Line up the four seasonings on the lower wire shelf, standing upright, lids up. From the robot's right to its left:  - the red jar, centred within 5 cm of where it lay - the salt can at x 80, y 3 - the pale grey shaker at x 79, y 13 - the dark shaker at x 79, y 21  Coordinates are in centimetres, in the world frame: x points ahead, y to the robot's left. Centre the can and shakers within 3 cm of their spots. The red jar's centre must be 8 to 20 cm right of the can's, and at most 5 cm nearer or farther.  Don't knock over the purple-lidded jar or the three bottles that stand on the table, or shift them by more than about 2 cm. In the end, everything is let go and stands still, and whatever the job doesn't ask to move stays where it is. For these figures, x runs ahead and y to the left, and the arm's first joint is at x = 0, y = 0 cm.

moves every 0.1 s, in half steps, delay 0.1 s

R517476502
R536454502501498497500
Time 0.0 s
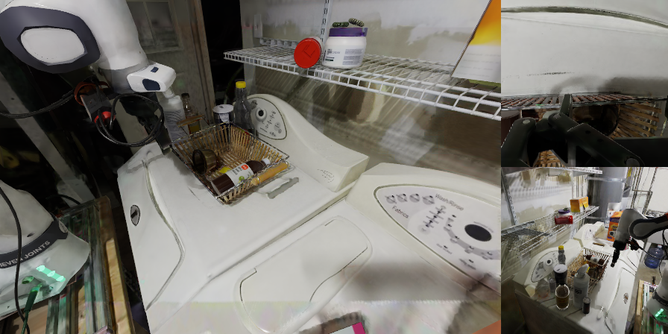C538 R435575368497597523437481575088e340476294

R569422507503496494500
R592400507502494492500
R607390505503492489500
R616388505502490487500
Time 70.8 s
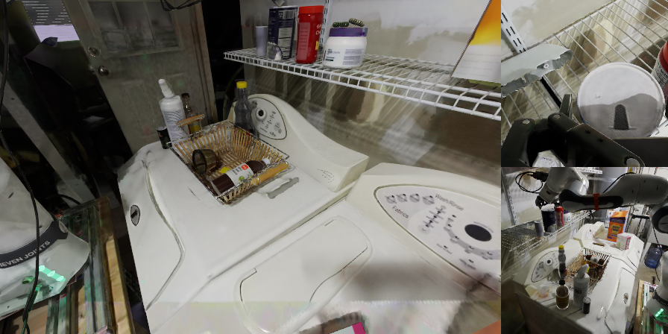C538 R524503439571570503498506400088e393483353

R490504494496498505500
R490504494496498505500
R490504494496498505500
R490504494496498505500
R490504494496500505500
R491502496
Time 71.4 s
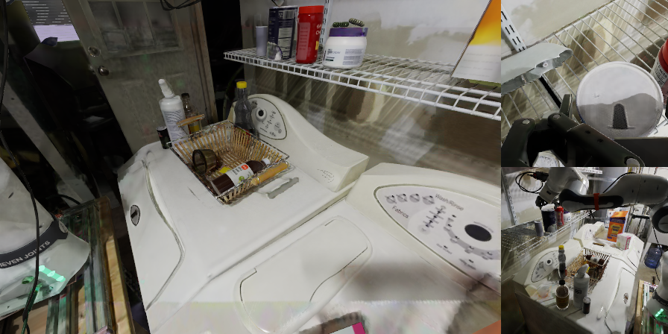C538 R524503438571571502498505400088e393483353

R493502500
R496500500
hold
hold
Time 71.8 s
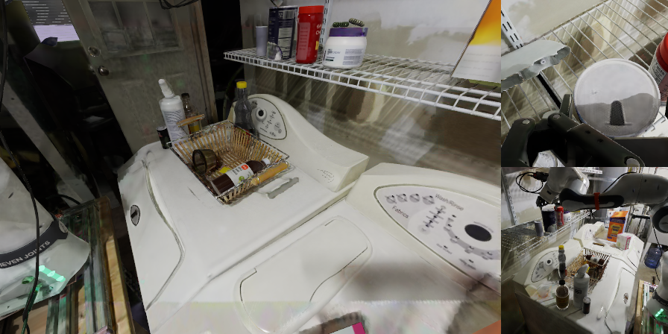C538 R523503438570571502498505400088e392482353

R468500500
R437500499
R439500498
R423502491
R415506485
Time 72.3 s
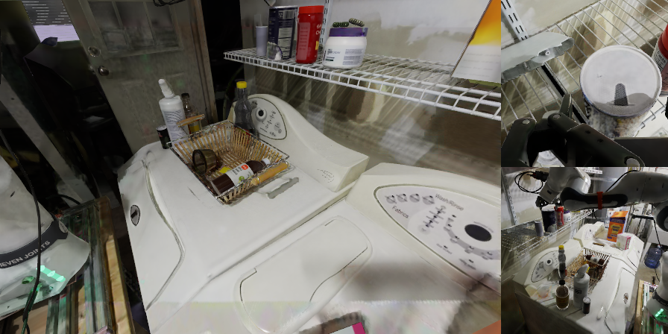C538 R516502440569572503500504400088e389480350

R404510482
R423510482
R418510483500502500500
R415512480
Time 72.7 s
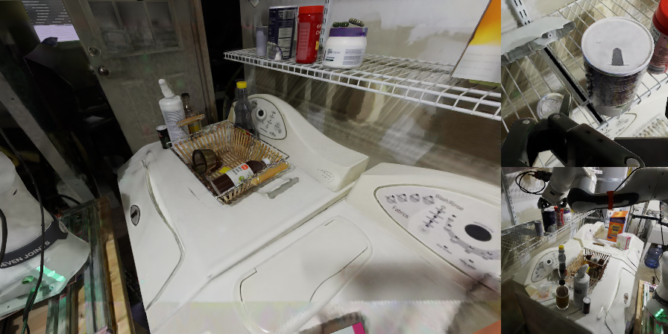C538 R504502439569572502500504400088e383476344

R406512481
R424510484
R421510483500502500500
R420512482
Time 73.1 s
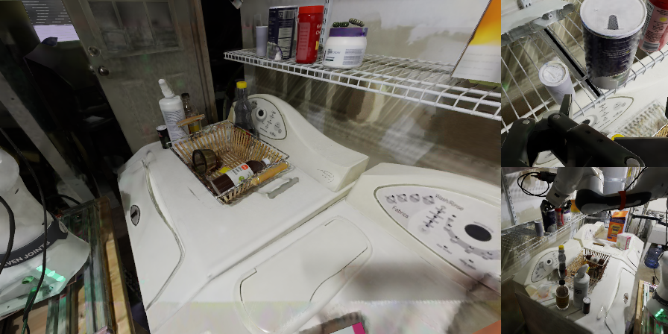C538 R492503439568573502500503400088e379473338

R411514482
R429510486
R426512485
R424512484
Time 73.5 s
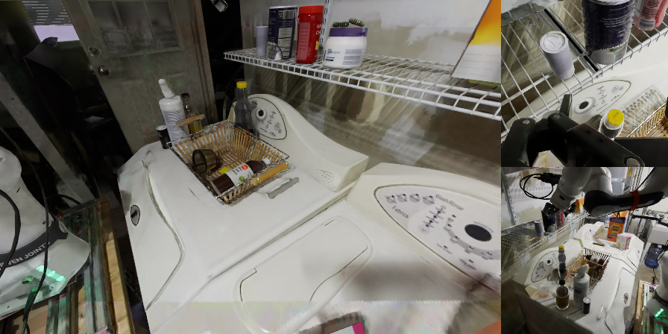C538 R480504438567574502500503400088e375471332

R415514485
R432512486
R429512486502502496482
R428514484502504496482
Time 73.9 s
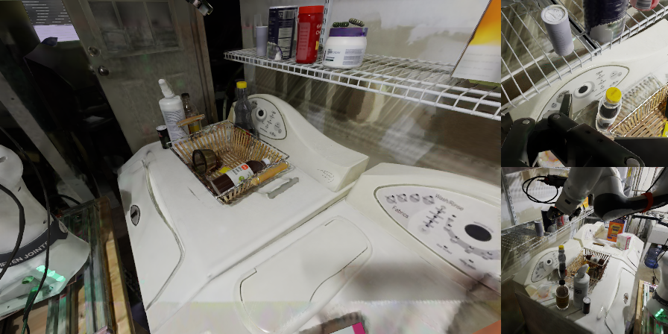C538 R467506438567575502500503400082e372470327

R418518485502504496484
R436514486502504496494
R433516488
R432518486501504495500
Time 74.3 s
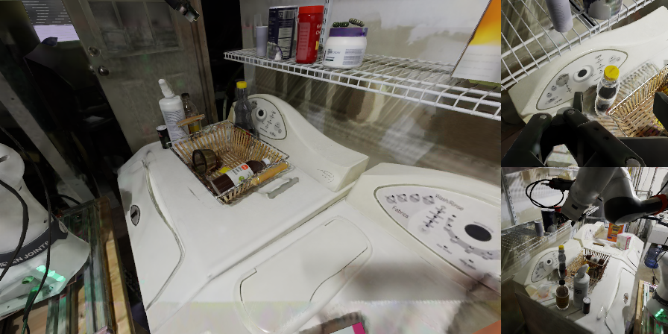C538 R457509437566575502500502400070e370469323

R423522487501504495500
R440516488501502495500
R438518489503502494500
R437522488503504494500
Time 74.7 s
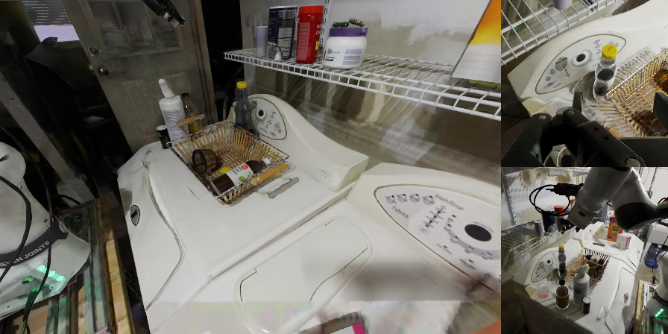C538 R444512436565576501500502400071e367469319

R426526488503504494500
R444520491503504494500
R442524492503502494500
R441530490504504495500
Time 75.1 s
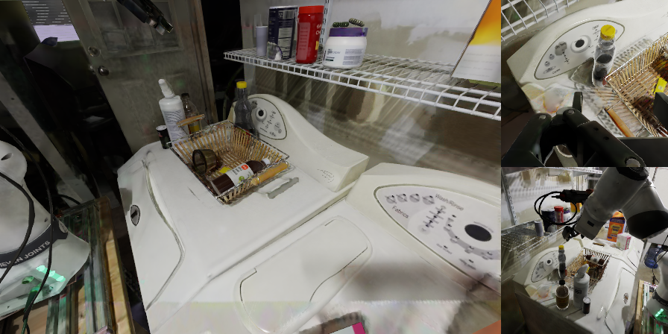C538 R434515436565576501500501400071e366469316

R431536489502504496500
R447528492502504496500
R445534493
R442540492505502497500
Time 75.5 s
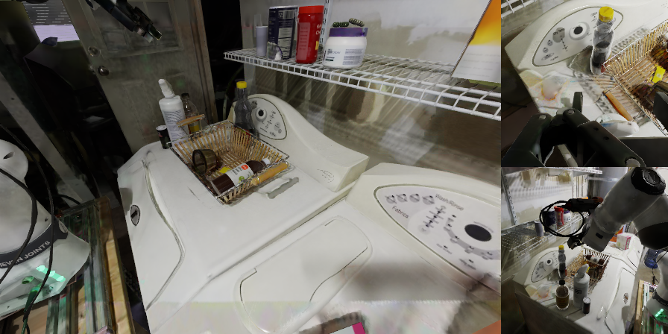C538 R423521435566575500500501400071e364469314

R433550492
R447540492
R447546492
R448552491
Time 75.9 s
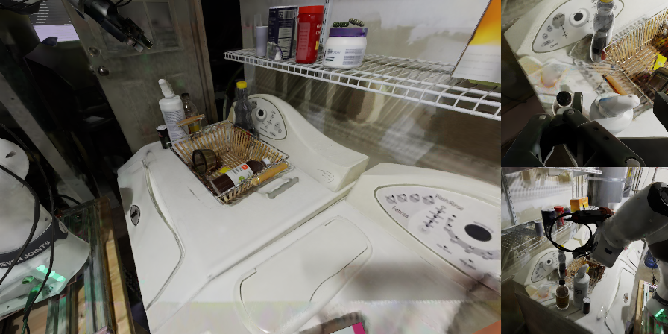C538 R414528434566575501500501400071e363469313

R442562492504504500500
R455550494
R456556496
R459564496505504501500
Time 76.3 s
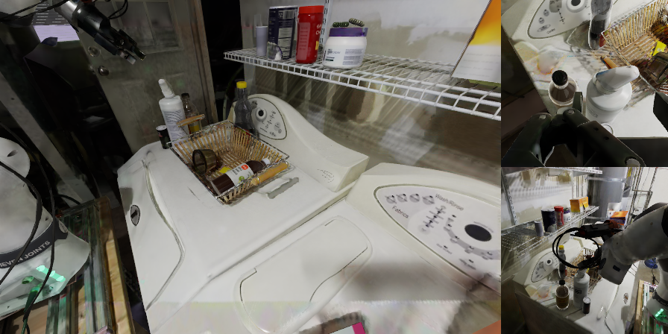C538 R407535433566575500500500400071e363469313

R453576499505504501500
R464562505505502501500
R467570510505500501500
R469578514508500502500
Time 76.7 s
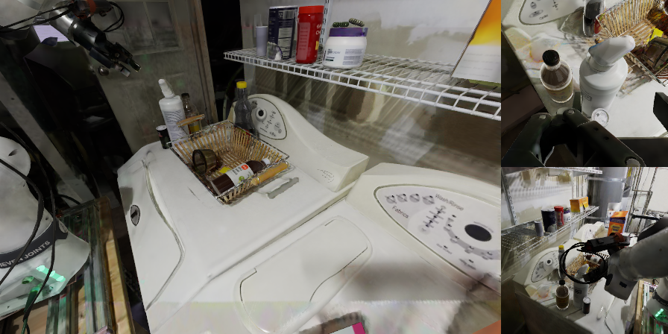C538 R401543430566575498499499400071e362469314

R467592515508500502500
R474576515506500503500
R477580516505500501500
R481584515508500502500
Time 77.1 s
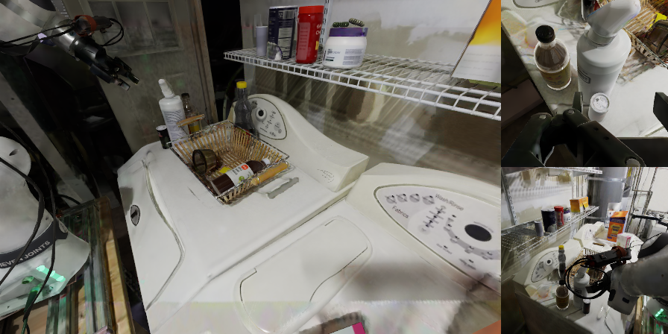C538 R396554430566575498499499400071e362469316

R480596516508500502500
R486578515507500500500
R493580516506500499500
R499582519508498498500
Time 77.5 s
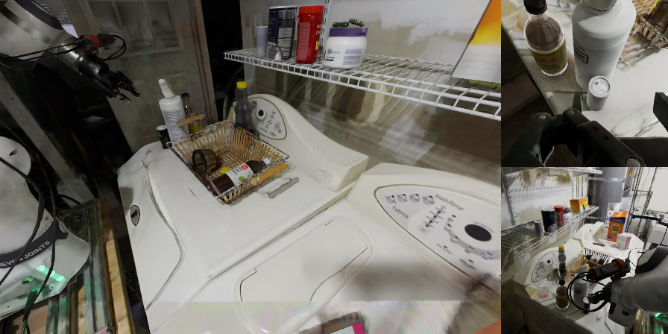C538 R393567429564576497498499400071e362469321

R502586520508498498500
R501580518507498500500
R508570518507498500500
R516558520507498500500
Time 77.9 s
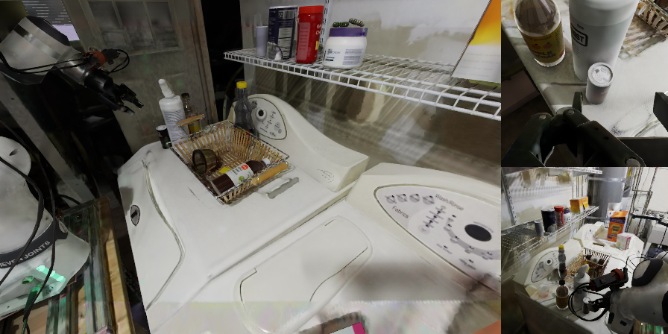C538 R393577428564576498498498400071e362469325

R521548520509498499500
R521542520509500499500
R518538519507500500500
R514534520507498500500
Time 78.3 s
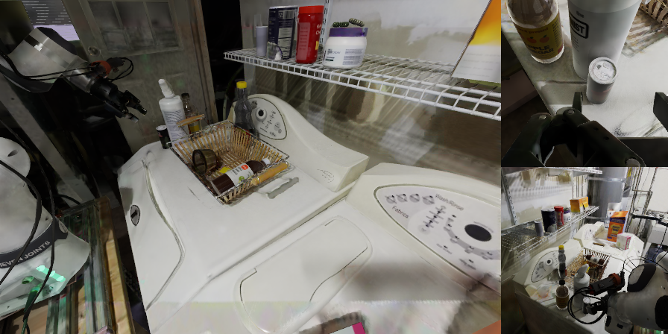C538 R395582428565576498498499400071e363469328

R514532520507498500500
R514532520507498500500
R514532517507498500500
R513528518507498500500
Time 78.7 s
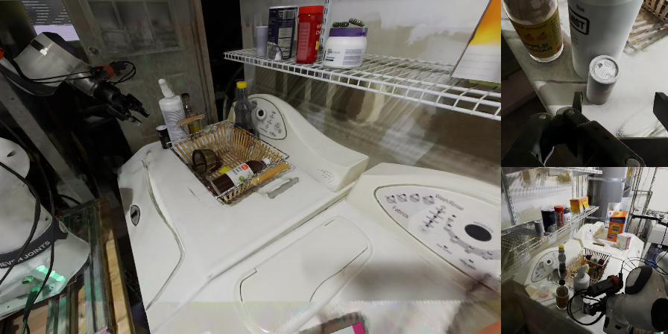C538 R396585429565576498498499400071e363470330

R510522517507498500500
R508516518507498500500
R508514518508498502500
R508512518508498502500
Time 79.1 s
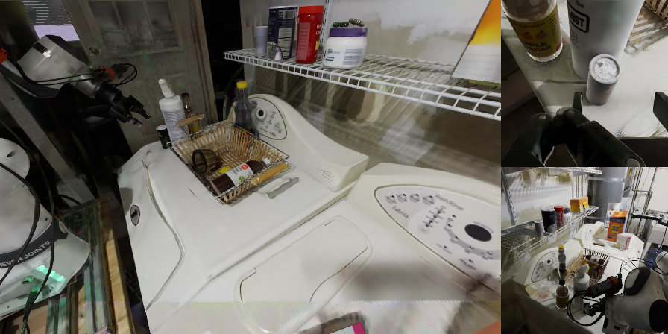C538 R396586429565576498498498400071e363470330

R508512518508498502500
R507512517507498500500
R507512517507498500500
R507512517507498500500
R507512517507498500500
R507512517507498500500
R507512517507498500500
